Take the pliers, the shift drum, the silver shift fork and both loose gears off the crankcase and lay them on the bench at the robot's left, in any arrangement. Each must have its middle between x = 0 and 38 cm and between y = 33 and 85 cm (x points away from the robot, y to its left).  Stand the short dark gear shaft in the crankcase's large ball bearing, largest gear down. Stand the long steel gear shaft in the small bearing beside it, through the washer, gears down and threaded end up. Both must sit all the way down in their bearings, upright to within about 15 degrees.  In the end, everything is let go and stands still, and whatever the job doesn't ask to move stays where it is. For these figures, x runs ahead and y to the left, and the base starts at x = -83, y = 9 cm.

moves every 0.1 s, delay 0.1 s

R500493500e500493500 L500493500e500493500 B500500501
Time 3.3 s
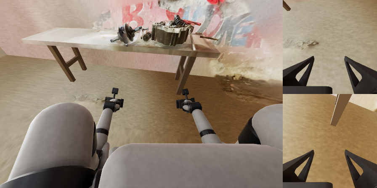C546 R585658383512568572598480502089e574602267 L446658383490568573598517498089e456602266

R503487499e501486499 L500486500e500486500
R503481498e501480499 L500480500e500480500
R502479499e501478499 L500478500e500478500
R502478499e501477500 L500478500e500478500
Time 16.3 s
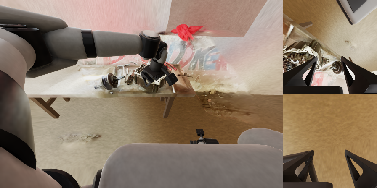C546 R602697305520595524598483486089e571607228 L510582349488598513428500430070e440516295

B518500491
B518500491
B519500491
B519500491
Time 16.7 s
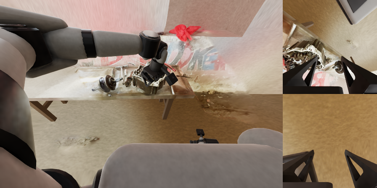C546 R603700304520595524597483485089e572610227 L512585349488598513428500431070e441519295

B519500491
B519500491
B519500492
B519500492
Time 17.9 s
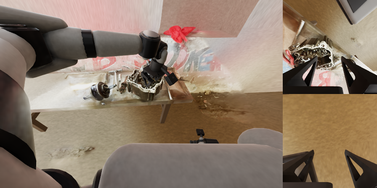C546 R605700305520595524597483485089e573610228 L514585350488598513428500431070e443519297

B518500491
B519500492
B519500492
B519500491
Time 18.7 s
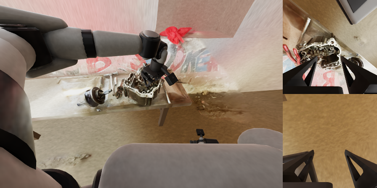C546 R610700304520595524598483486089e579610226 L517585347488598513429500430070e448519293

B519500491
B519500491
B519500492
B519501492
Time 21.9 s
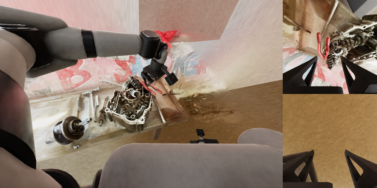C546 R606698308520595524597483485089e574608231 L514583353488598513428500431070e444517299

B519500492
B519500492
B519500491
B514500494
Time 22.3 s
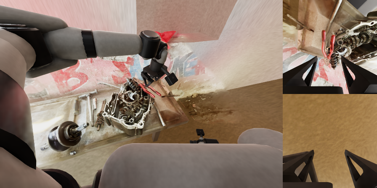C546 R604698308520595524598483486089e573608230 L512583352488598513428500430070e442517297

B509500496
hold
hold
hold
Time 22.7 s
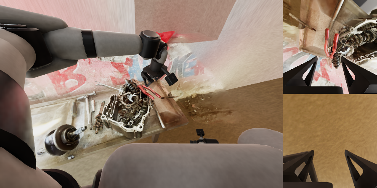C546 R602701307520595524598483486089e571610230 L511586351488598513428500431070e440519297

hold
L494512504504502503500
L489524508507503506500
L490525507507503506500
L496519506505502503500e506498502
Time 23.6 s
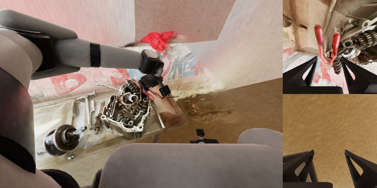C546 R602701307520595524598483486089e571610230 L506599354480596522425499434070e442521298

L500508502
L500510501
L501508501
L502507502
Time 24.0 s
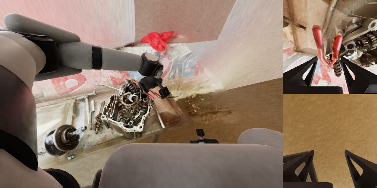C546 R602701307520595524598483486089e571610230 L506602354480596522425499434070e443522299

L501507501
L501506501
L501503501501500500460
L501501502502500500460
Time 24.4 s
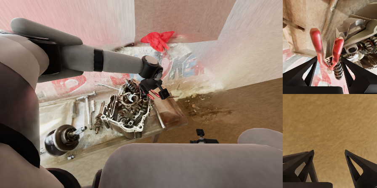C546 R602701307520595524598483486089e571610230 L506604354480596522425499434063e443523299

L501500502502501500460
L501500502501501500460
L501500501501501500460
L501499501501500500460
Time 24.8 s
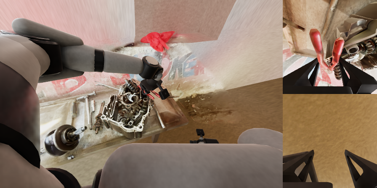C546 R602701307520595524598483486089e571610230 L506605354480595522425499434054e443524299

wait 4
L500490500
L500481500
L497466499
L494452500
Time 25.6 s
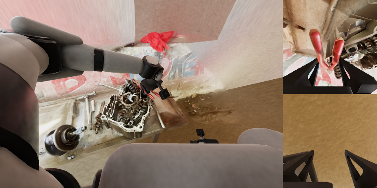C546 R602701307520595524598483486089e571610229 L506602353479595522424499434054e442521297

L472460491502493499490
L450476479501488500490
L435492470499486501490
L433495472500485500490
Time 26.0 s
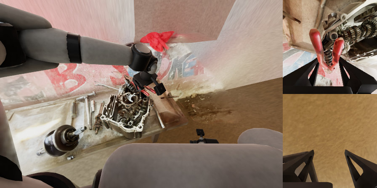C546 R602701307520595524598483486089e571610230 L494592347478595521430499429054e434514289

L436492473502485500490
L437492473502486500490
L436492472502486500490
L435493472501486500490
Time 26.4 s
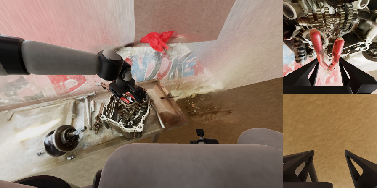C546 R602701307520595524598483486089e571610230 L468593335474595516445499416054e422509269

L437492471501486499490
L437492472502486500490
L437492472502486500490
L438493472502487500490
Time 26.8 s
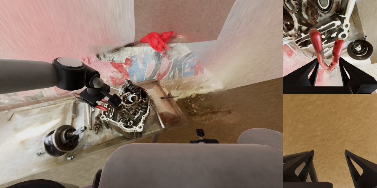C546 R602701307520595524598483486089e571610230 L443593322472595510462498407054e417506246

L436493472502486501490
L433493472502485501490
L434493472502486501490
L436494471502486501490
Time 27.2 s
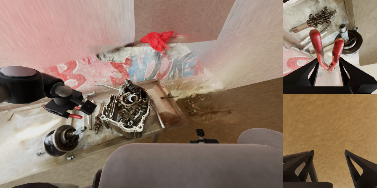C546 R602701307520595524598483486089e571610230 L415594308470595504482498402054e418506226

L436494471502486501490
L436495470502486501490
L437495470501486500490
L438495470501486500490
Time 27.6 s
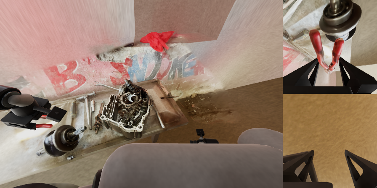C546 R602701307520595524598483486089e571610230 L392594297469595500498499400054e421507217

L438497472502486500490
L439501471501486500490
L441511473501486500490
L445521476501487500490
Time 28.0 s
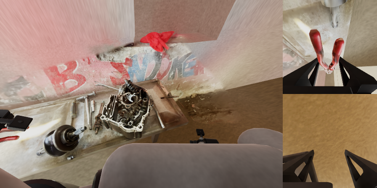C546 R602701307520595524598483486089e571610230 L366596284469595494519500402054e420506218

L454533480500488500490
L459541481500488500490
L470545485499490499490
L477543489499493499490
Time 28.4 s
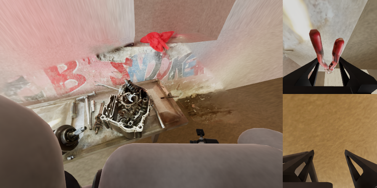C546 R602701307520595524598483486089e571610230 L346610275470595490536501407054e415508233

L490538497500497499490
L497534499
L501523502
L499514501
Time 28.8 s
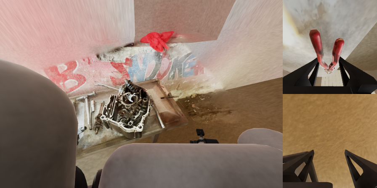C546 R602701307520595524598483486089e571610230 L343626273471595487539499408054e412516247

L497503503501499500516
L497497503501499500516
L498496504501499500514
L500497504
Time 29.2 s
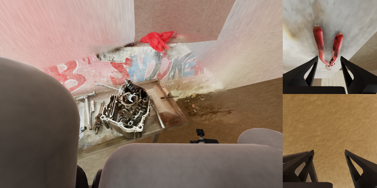C546 R602701307520595524598483486089e571610230 L342629272471595487539499408068e411518249

L500497504
L500496504
L500497502
hold
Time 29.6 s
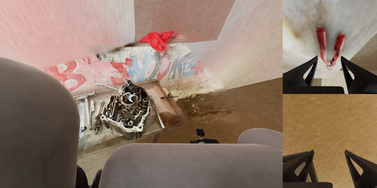C546 R602701307520595524598483486089e571610230 L342628273471595488539500408068e411518250

hold
hold
hold
L500490500
L501480500
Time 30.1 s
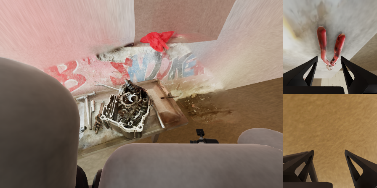C546 R602701307520595524598483486089e571610230 L342628273472595487540500408068e411517249

L505468502501501500476
L509463503501502499476
L520457507501504498487
L529453510500506497500
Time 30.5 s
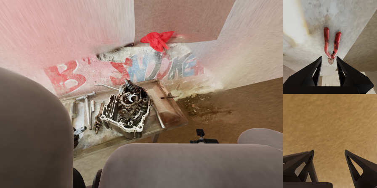C546 R602701307520595524598483486089e571610230 L346616276474596489538500407042e414511239

L538451516501508496500
L541450518502508496500
L547459523502509496500
L553469525502509496500
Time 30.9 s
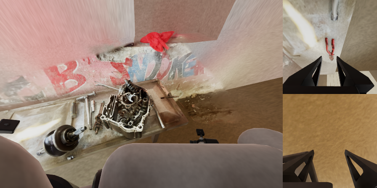C546 R602701307520595524598483486089e571610230 L363598282479597491528497404042e419506222

L558484526501509496500
L559491528501509496500
L559496527500508496500
L562499527500508496500e498494509
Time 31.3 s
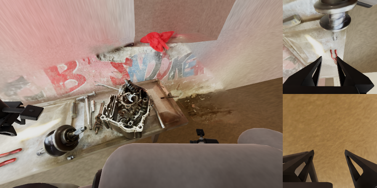C546 R602701307520595524598483486089e571610230 L386592292484599494515497401042e421506216

L565500528501509495500e496494514
L564502525500509494500
L562503524499508495500
L564502527500509495500
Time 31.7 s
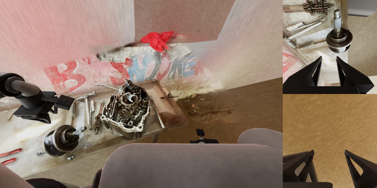C546 R602701307520595524598483486089e571610230 L411591304490599497504498400042e419505221

L568501528500510494500
L564500529501509495500
L565500530501510496500
L566501528500510495500
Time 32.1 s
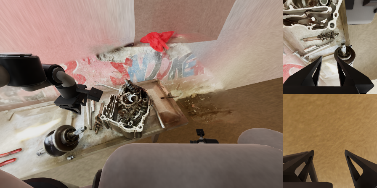C546 R602701307520595524598483486089e571610230 L436591314497600497493497400042e416505235

L566501528501510495500
L565501527501510495500
L559505523501509495500
L552508521501508496500
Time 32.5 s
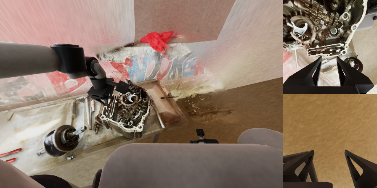C546 R602701307520595524598483486089e571610230 L462591325503600498480499402042e416507255

L538513517500505497500
L531515514501505497500
L521513509501503498500
L514510507500502498500
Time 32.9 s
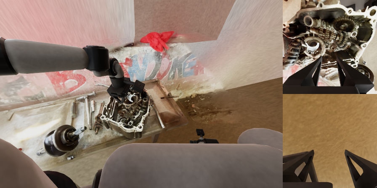C546 R602701307520595524598483486089e571610230 L477596331507600497472499404042e419511269

L506503506
L502501504
hold
hold
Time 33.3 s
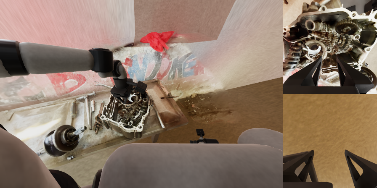C546 R602701307520595524598483486089e571610230 L479598332508600497472499404042e420513272

L501499502
L501499502
hold
hold
hold
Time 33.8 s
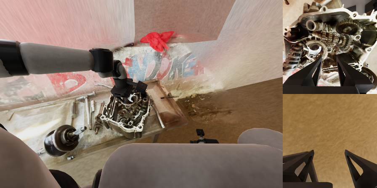C546 R602701307520595524598483486089e571610230 L479598332509600497472500404042e420513272

hold
L501512500500502498500
L502521501499504496500
L501521500498504497500
L500517499
L501515499
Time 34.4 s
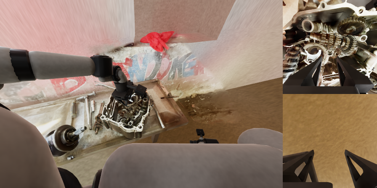C546 R602701307520595524598483486089e571610230 L480604333513599496469501405042e419517274

L500515497
L499509497
L499506498
L499507499
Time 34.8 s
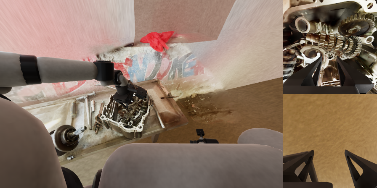C546 R602701307520595524598483486089e571610230 L480608334513599496468501405042e420519276

L499509498
L499509497
L499509498
L498507498
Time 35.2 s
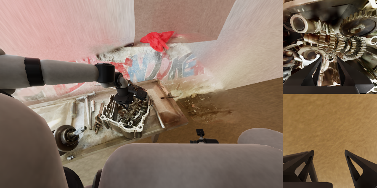C546 R602701307520595524598483486089e571610230 L480611334513599496468501405042e420520277

L498504498499500500460
L499502498500500500460
L499501498500500500470
L499501497499501500470
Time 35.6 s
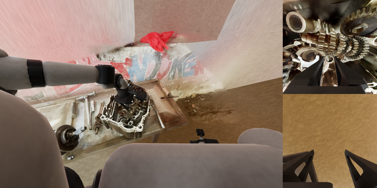C546 R602701307520595524598483486089e571610230 L480612334513599497468501405031e420521277

L499501497499501500470
L499501498
L498501498
L498501498
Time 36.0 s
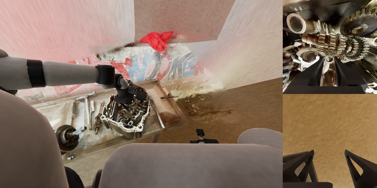C546 R602701307520595524598483486089e571610230 L480612334514599497467501406031e420520277

L499500498
L499500498
L499500498
L499500498
hold
L496496499
L493493499
L491481500
L493470502
L496453504
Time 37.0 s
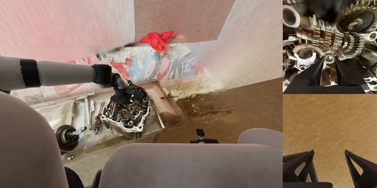C546 R602701307520595524598483486089e571610230 L477611332513599494467498405031e419519274

L499442504502499499490
L473454503503495499490
L447472499503492500490
L430489493501488501490
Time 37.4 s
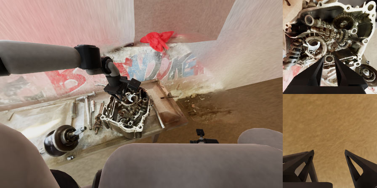C546 R603701307520595524597483485089e571610230 L470595332514599496470500405031e417511264

L429495492501488500490
L430495493501489500490
L429495494501488500490
L430497492501489500490
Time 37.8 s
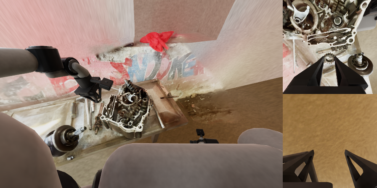C546 R602701307520595524598483486089e571610230 L442594329514599498485500401031e414508249

L432496492501489500490
L432496493501489500490
L432494495501489500490
L433494495501489500490
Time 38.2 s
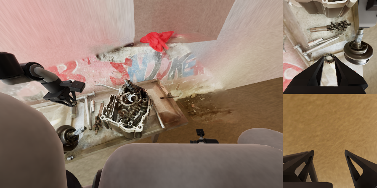C546 R602701307520595524598483486089e571610230 L413595324514599499500499400031e414507243

L434495495501490500490
L434498495501490500490
L434500495502489500490
L439510496501489499490
